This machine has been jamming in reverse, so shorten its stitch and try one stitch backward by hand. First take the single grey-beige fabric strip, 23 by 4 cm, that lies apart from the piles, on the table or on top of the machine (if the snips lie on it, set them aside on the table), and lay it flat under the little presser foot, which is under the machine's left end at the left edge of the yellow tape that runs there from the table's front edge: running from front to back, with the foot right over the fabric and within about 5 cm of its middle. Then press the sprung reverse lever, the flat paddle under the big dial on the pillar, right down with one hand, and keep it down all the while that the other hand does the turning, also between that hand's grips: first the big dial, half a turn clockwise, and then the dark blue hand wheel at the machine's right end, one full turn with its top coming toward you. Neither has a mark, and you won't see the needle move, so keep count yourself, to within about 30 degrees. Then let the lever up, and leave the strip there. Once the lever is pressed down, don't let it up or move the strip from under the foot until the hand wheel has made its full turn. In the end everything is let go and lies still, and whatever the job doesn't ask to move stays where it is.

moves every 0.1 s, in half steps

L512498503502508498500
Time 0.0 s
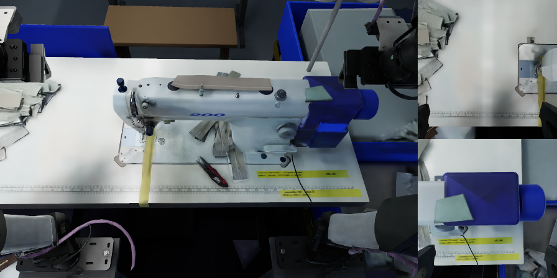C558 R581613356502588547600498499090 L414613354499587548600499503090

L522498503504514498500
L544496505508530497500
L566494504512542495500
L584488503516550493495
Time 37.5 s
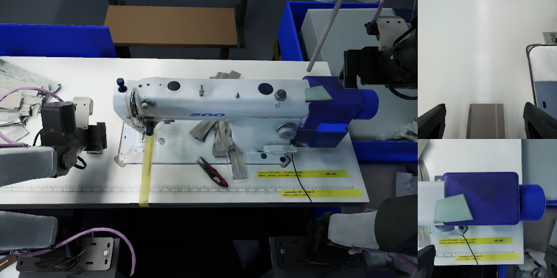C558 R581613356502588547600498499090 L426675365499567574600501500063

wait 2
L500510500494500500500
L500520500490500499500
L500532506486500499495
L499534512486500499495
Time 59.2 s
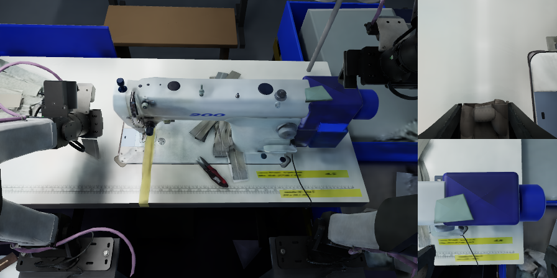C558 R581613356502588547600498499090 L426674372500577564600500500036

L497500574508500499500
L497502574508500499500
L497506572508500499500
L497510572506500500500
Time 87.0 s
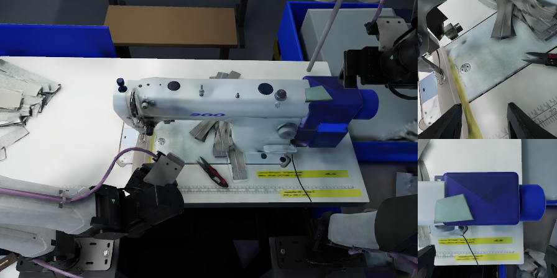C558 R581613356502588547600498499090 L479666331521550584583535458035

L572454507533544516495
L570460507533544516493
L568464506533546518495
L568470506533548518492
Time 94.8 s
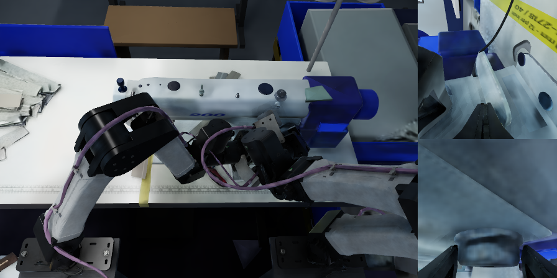C558 R556662355538539584570429502051 L546675350591529528472596491000

R502496500500500496486 L492526495493500508500
R502496500500500496487 L494518496496500506500
R502496500500500496492 L494516496
R502496500500500496492 L494516496
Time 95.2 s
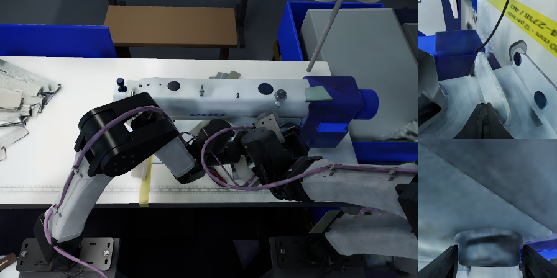C558 R556662355538539584570429502051 L546675350591530528472595491000

R502496500500500496492 L494516496
R502496500 L496514496
R502496500 L494514496
R502496500 L496514496
R502496500 L496514496
R502496500 L496514496
R502496500 L496514496
L496514496
L496514496
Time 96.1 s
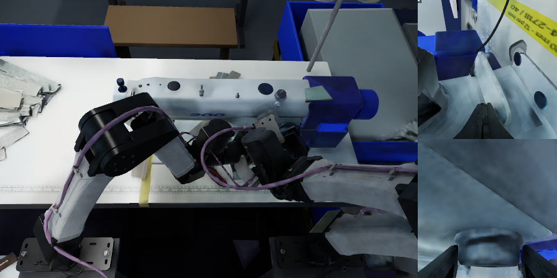C558 R556662355538539584569428502051 L546675350591530528472595491000

L496514496
L494514498
L494514498
L494514498
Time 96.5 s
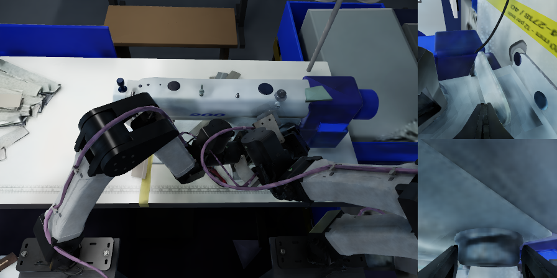C558 R556662355538539584569427503051 L546675350591530528472595491000

R498500500499500508490 L496512496
R496504500499500518490 L496512496
R494506500498500534490 L496512496
R490506499497498548490 L494514498
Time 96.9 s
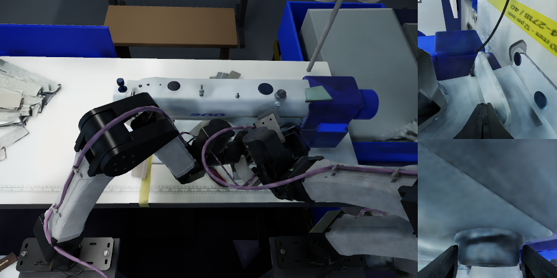C558 R556662355536541583572431503051 L546675350591530528472595491000

R488506499498498560490 L494514498
R486506499498498564490 L496512496
R486506499498498566490 L496512496
R484506499500498566490 L496514496
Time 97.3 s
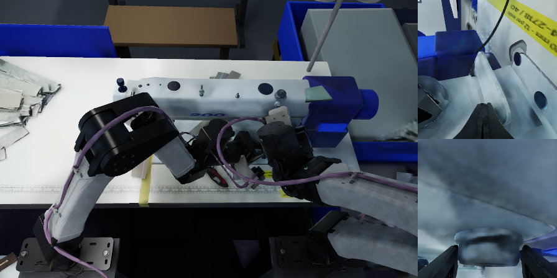C558 R556662355525550583587452503051 L546675350591530528472595491000

R484504499500498568490 L494512498
R482504499499498570490 L494512498
R482502499499498570490 L496512496
R480500499499498572490 L496512496
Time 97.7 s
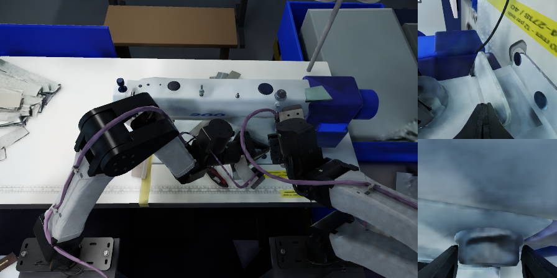C558 R555662355510555583597477503051 L546675350591530528472595491000

R480500499499498572490 L496514496
R480498499499498574490 L494514498
R480496499499498574490 L494512498
R480494499501500574490 L496514496
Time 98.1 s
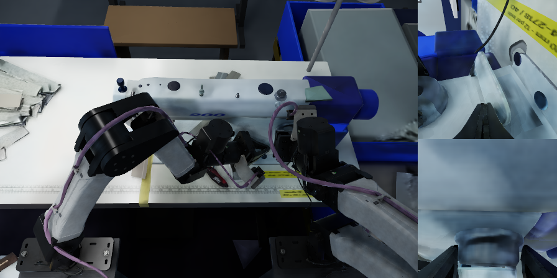C558 R555662355495557582600504503051 L546675350591530528472595491000

R480492499501500574490 L496512496
R480490501501500576490 L496512496
R480488501501500578490 L494512498
R480486501501500578490 L494512498
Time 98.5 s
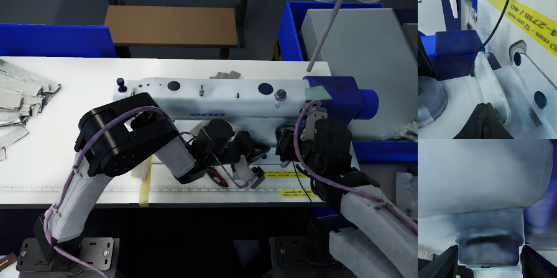C558 R555662355480553582595530503051 L546675350591530528472595491000

R482484501503500580490 L494514498
R482480503503500580490 L496512496
R486482501501502578490 L496514496
R490484501499502574490 L496512496
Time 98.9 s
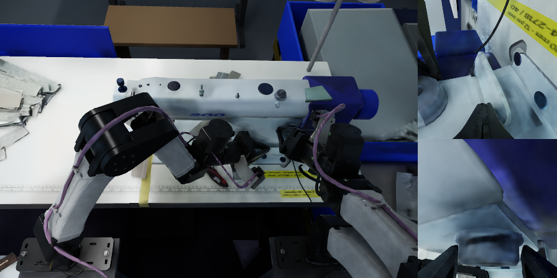C558 R554662355467546583584554503051 L546675350591530528472595491000

R494488502498504562490 L494512498
R496494500497506550490 L494512498
R498492500498506538525 L496512498
R498492500498506530525 L496512496
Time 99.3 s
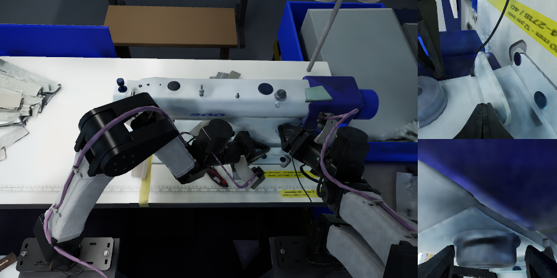C558 R556662356464541584575566500066 L546675350591530528472595491000

R494492500498502526518 L496514496
R480496493496494524500 L496512496
R479500491496492524500 L494512498
R477500490497492522500 L494512498
